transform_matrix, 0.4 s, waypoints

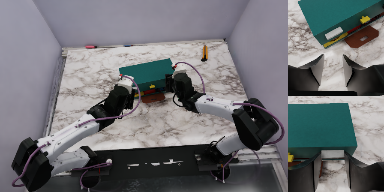R 377 -120 120, 90 16 -40, 18 -98 0, 50. L 279 110 149, 81 -29 -51, -34 -94 0, 42. Camera -127 40 890, 48 -1 -88, -5 -100 -2
right matrix: 0.391 0.178 0.903 0.377 0.073 -0.984 0.163 -0.120 0.918 0.002 -0.397 0.120; gripper: 0.050
left matrix: 0.481 -0.340 0.809 0.279 -0.177 -0.941 -0.290 0.110 0.859 -0.004 -0.512 0.149; gripper: 0.042

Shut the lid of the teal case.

right matrix: 0.481 0.170 0.860 0.365 0.087 -0.985 0.146 -0.121 0.872 0.005 -0.489 0.074; gripper: 0.008
left matrix: 0.481 -0.340 0.808 0.279 -0.178 -0.940 -0.290 0.110 0.859 -0.005 -0.512 0.149
